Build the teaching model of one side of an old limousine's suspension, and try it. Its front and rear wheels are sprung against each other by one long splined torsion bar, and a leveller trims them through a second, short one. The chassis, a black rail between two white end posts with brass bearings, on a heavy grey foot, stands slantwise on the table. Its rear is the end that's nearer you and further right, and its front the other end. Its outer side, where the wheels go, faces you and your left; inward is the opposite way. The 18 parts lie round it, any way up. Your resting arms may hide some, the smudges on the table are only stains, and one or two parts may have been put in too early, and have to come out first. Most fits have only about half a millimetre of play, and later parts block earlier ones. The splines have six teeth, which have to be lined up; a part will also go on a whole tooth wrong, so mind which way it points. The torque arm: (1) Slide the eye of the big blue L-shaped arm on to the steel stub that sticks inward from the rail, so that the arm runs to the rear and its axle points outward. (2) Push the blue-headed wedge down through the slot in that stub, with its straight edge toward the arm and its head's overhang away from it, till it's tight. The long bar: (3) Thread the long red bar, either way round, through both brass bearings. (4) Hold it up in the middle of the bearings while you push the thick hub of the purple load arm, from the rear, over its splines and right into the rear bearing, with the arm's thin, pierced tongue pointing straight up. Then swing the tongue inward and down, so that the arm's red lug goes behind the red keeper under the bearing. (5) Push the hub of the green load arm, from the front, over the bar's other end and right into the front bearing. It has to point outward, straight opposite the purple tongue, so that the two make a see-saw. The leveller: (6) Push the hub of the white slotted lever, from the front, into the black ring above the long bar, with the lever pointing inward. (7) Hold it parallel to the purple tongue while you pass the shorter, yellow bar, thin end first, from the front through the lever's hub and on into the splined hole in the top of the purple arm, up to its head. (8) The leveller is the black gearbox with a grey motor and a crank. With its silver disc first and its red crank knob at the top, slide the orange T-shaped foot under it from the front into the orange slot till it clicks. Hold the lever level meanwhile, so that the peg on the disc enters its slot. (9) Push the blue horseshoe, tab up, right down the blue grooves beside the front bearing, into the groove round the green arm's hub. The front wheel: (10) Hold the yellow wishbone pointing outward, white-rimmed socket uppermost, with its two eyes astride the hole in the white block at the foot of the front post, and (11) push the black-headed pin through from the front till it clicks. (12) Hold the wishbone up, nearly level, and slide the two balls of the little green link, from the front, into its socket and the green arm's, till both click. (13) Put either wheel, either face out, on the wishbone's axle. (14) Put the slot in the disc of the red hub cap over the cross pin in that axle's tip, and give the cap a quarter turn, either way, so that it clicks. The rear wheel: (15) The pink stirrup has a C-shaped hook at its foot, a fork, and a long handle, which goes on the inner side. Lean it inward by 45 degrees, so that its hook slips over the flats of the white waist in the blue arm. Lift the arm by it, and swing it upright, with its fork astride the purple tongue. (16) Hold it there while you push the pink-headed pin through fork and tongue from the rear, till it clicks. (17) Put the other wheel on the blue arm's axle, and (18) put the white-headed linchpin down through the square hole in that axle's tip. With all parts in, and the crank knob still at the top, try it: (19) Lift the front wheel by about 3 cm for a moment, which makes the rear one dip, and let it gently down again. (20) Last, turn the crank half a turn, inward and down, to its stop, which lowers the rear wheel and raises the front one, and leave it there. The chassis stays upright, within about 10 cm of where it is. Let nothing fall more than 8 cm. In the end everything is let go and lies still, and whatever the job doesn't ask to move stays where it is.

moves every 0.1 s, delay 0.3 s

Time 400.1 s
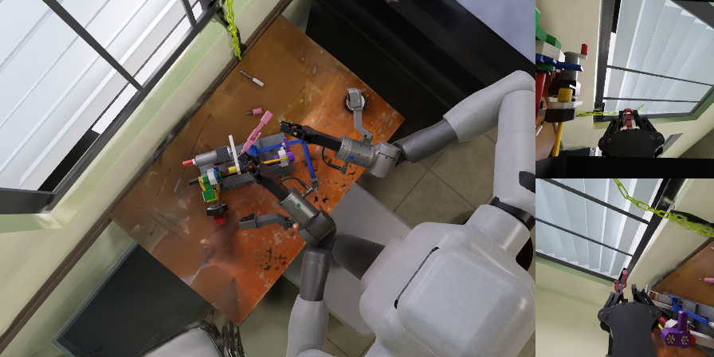C587 R509765296406489531502592539022e639748307 L488765280429475565498407462023e526782156

R493502499
R492501498
R493501498
R496500499
hold
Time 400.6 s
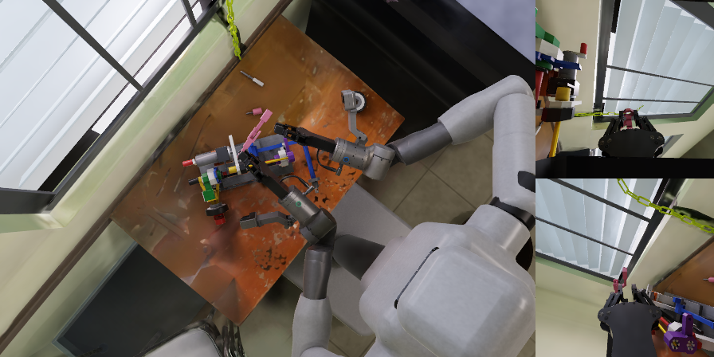C587 R505766295406489531502592539022e637751306 L488764280429475565498407462023e529783156

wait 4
R492499500500501500495
R485498501500501499495
R485496501
R490496501
R492497502
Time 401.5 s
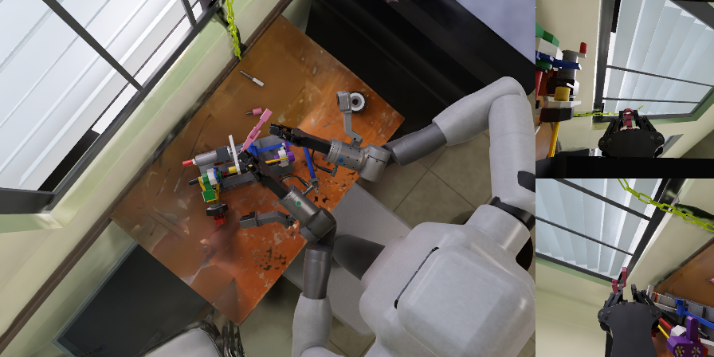C587 R501766294406490532503592539018e634752306 L487764281429475565498407462023e529783157

R492498503
R492498504e497507496
R493499504e497507495
R494500503
R494500503
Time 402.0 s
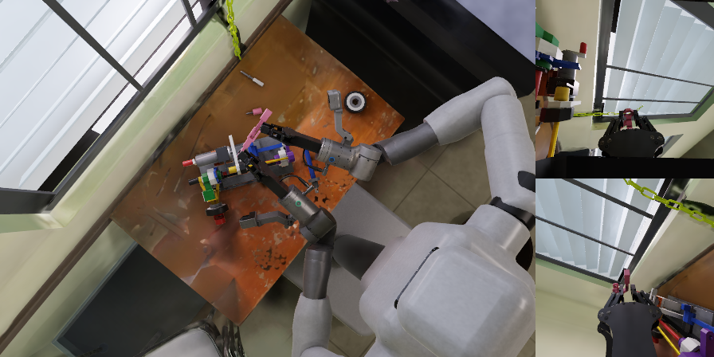C587 R496764295406490531503592540017e630754306 L487764281429475565498407462023e529783157

R496499502
R498499502
hold
R500499501500501500483
R500500501500501500483
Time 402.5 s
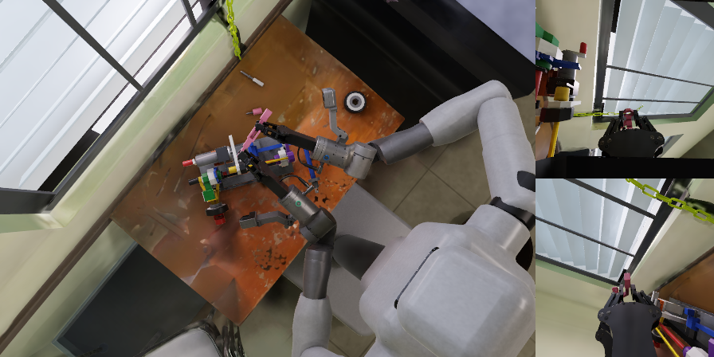C587 R494764296406490531503592540017e629756305 L487764281429475565498407462023e529783157

R500499500500500500493
R500500500500500500495
R500500500500500500495
R501500500500500500495
hold
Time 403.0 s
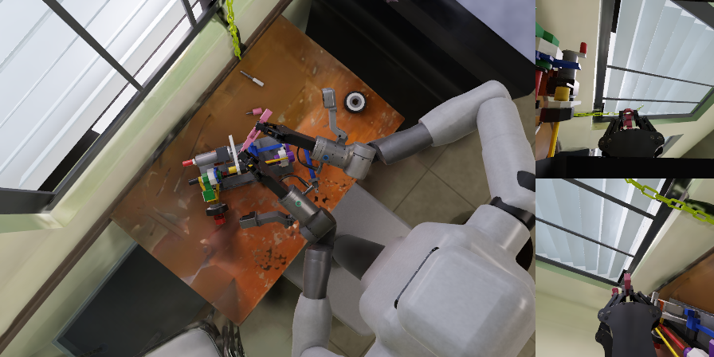C587 R494764296406490532504592540007e629756305 L487764281429475565498407462023e529783157

hold
hold
hold
L500500499500500501516
L500500499500500501516
L500500500500500500513
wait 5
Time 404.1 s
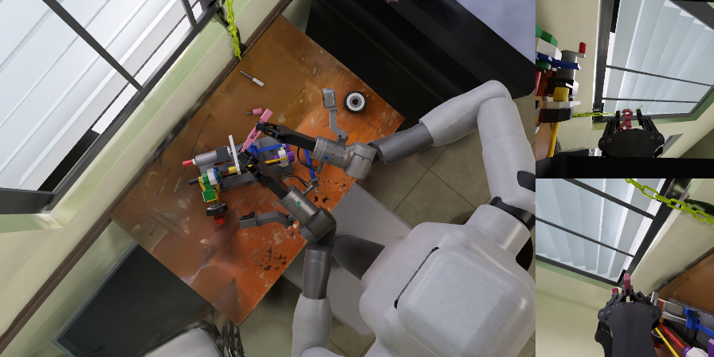C587 R494764296406490532504592540007e629756305 L487764281429474565499407462037e529783155

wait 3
L510504491
L520507482
L528509486494503502500
L531507494489506504500
R503504503504497500495 L529503501486508505493e486494486
R507509505508494501495 L526500507485509506493e483493491
R512520512511492500495 L524498508485509506493
R514524513513490500495 L524497508485510507500
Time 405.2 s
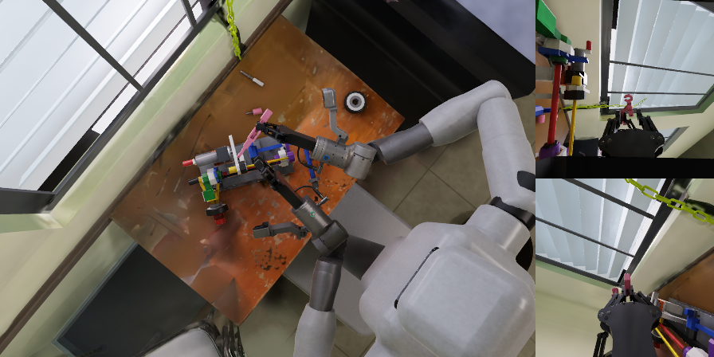C587 R494764296405488529501591542007e630755305 L500767276435481573501403476036e526781150

R514529516514490498495 L525499508486510507500e482492500
R512531515514488497495 L525502508485509507500e491496502
R509533515514487495495 L524509508485509505500
R506535517513488494495 L524510508485509506500
R504535517512488494495 L524516508485509507500
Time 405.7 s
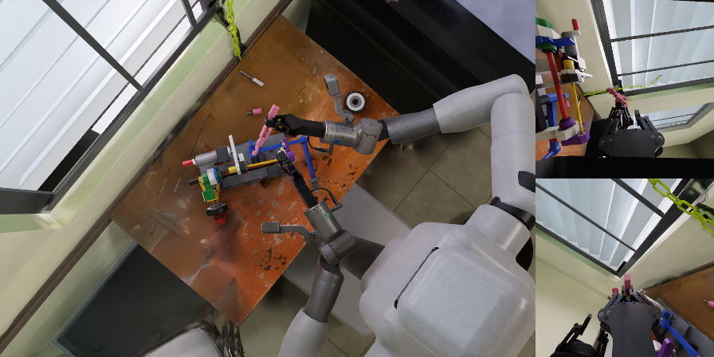C587 R501775300402483506490579561007e636750307 L513769280449498586511401504029e516777150

R503535516512487493495 L525519509486509506500
R501520510507493496495 L514512505491505504500e500500505
R501518511506494496495e493505499 L513514505492505504500e501501505
R502526508508488495495e487506499 L518524506488507504500
R502522513507493496495 L515519505491506504500
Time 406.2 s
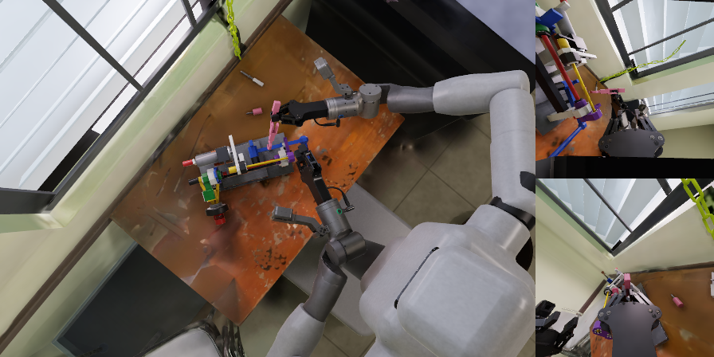C587 R504791307402494483484567573007e633748309 L524776284461515591523406525029e512776154

R504512511502493496495 L513519505492505504500
R508509507497489495495 L516528506489506504500
R507508511498491496495 L516527506490506504500
R505509503498494497495 L514527505490506504500
R504512495498496498495 L516530505489506505500e507504510
